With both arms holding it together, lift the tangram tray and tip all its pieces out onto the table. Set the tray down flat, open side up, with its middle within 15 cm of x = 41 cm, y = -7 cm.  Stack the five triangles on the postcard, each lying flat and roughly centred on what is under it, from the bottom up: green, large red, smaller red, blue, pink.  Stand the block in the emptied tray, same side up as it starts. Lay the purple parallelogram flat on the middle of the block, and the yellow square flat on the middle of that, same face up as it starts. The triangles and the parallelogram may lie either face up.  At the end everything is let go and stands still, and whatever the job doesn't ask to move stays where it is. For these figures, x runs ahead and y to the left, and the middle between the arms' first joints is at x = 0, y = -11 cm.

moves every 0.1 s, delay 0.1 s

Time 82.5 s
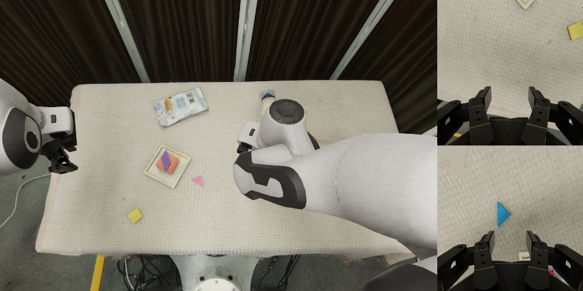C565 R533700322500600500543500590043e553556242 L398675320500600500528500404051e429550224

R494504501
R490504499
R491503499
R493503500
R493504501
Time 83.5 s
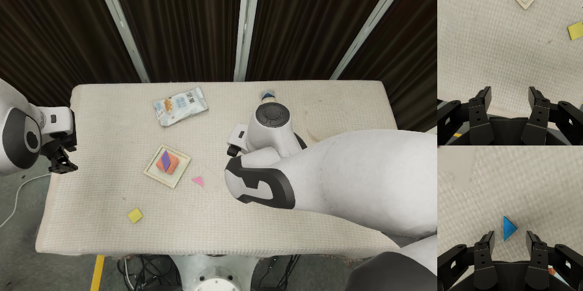C565 R527703322500600500543500590043e551558246 L398675320500600500528500404051e429550224

hold
R500507500500499501495
R500513500500499501495
R500516500
R501511501
R501506502
R500506501
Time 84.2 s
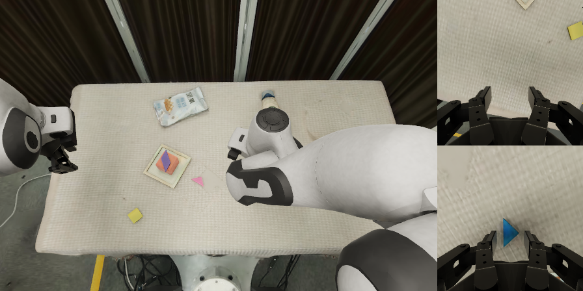C565 R527709322499600500542500591038e551560249 L398675320500600500528500404051e429550224

R500508500
R500506500
R500504501
R500504501
R499504501
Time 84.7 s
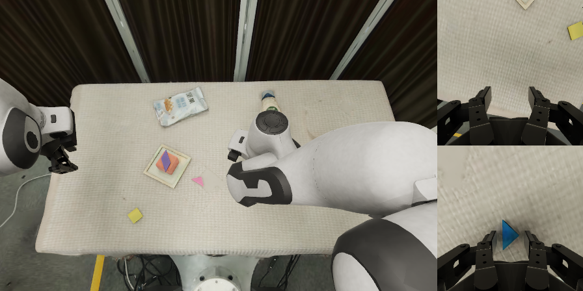C565 R527711321499600500542500591038e551561251 L398675320500600500528500404051e429550224

R500503501
R500501501500500499462
R500501500500500499462
R500501500499500500465
R501500500499500500475
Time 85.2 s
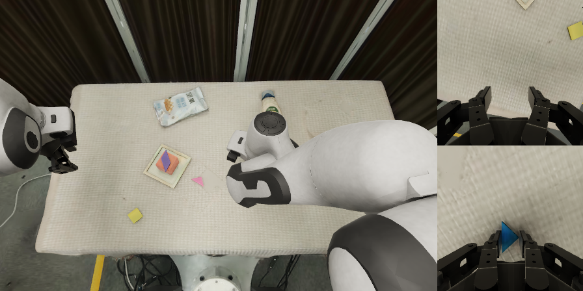C565 R527712322500600500542500591022e551562252 L398675320500600500528500404051e429550224

R501501500500500500478
R499501499500500500478
R499501499500500500478
hold
hold
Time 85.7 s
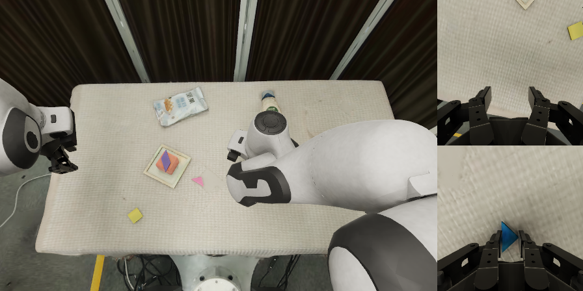C565 R527712322500600500542500591022e551561251 L398675320500600500528500404051e429550224

R501488500
R503476500
R513469501
R522472500500501500490
R529484501
R529489502
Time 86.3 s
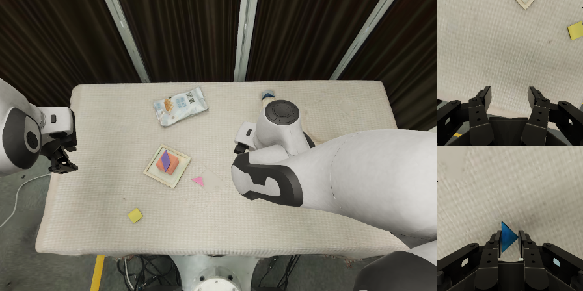C565 R535701323500600500543499590022e554557244 L398675320500600500528500404051e429550224

R530493502499501501490
R532495503
R532497503
R531498503
R531499503
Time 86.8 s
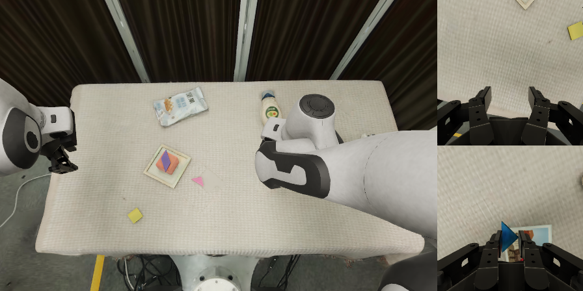C565 R552700324500600500544500590022e558556242 L398675320500600500528500404051e429550224

R532500503500501500490
R529504504
R523506503
R518505504
R513506503
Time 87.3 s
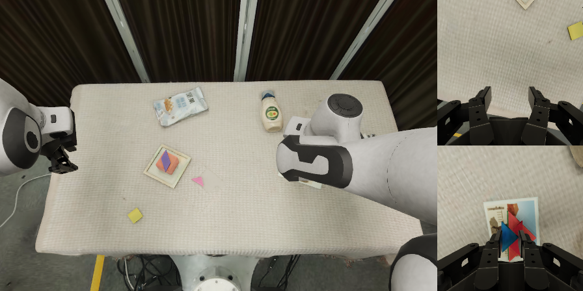C565 R565702325500600500545500589022e561557244 L398675320500600500528500404051e429550224

R508508502
R505509501
R505507501
R506504502
R505505502
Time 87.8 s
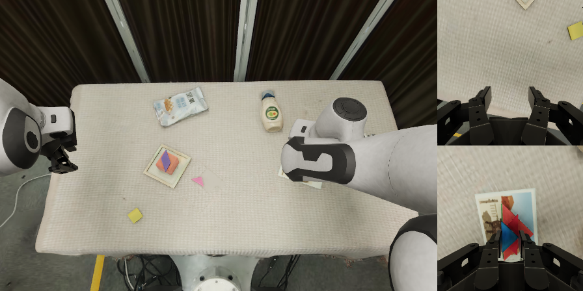C565 R568706325500600499545501589022e563559247 L398675320500600500528500404051e429550224

R504504502
R502503501
R501503501
R501502501
R501501501
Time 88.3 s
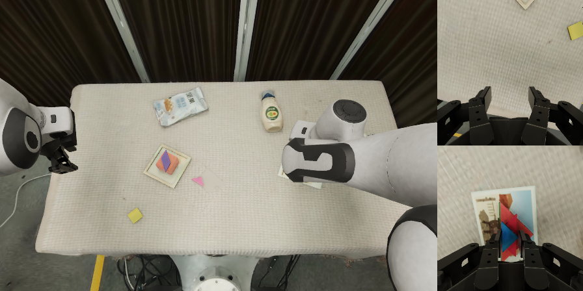C565 R569708326500600499545501589022e564560249 L398675320500600500528500404051e429550224

hold
hold
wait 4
R500500500500501500514
R500499500500501500512
R494487500500500500517
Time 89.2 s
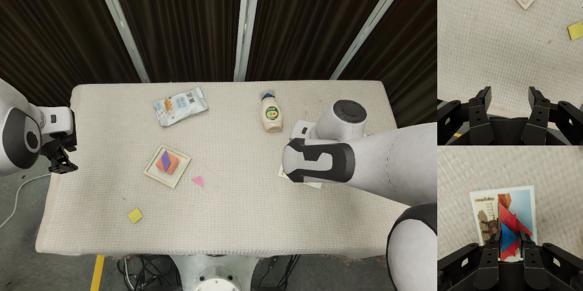C565 R569708326500600500546500589029e563559248 L398675320500600500528500404051e429550224

R489476499500500500510
R477475496
R469484493
R465496493500502501500
R467497495
